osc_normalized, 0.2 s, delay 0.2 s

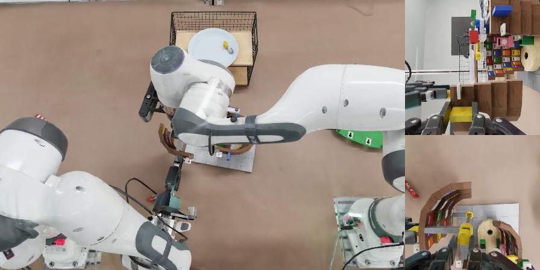R 268 105 237, -1 -2 -100, 97 -25 0, 18. L 175 127 188, 97 -24 1, 1 0 -100, 28. Camera -41 28 1065, 32 2 -95, -1 -100 -3

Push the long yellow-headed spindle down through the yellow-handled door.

[0.001, -0.002, 0.032, 0.000, 0.000, 0.000, 0.99, 0.000, 0.000, 0.000, 0.000, 0.000, 0.000, 0.99]
